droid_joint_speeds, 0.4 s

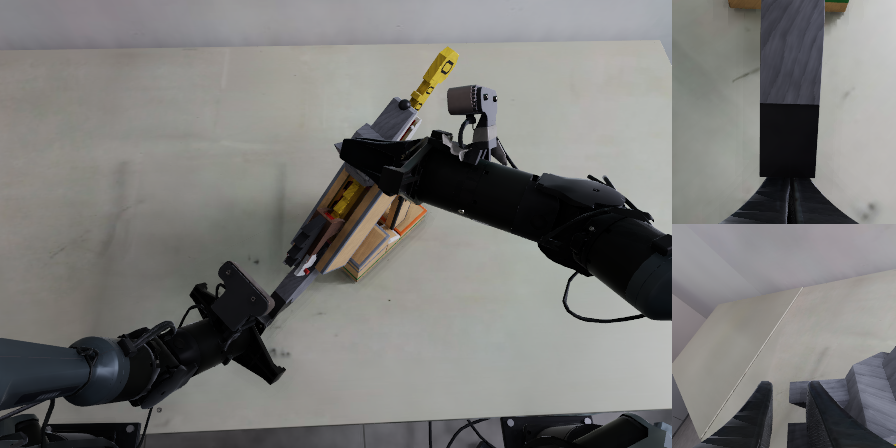R joints 22 77 -42 -72 -39 103, 294 -41 296, 49 85 -21, 54 -48 -69, 18. L joints -52 97 -15 -5 -25 -1, 188 80 31, 44 -46 -77, -72 -69 0, 0. Camera 4 0 717, 44 -3 -90, -2 -100 2

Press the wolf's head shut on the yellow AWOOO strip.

[0.11, 0.01, 0.07, 0.19, 0.06, -0.17, 0.83, 0.01, -0.11, 0.01, -0.01, 0.04, 0.03, 1.00]
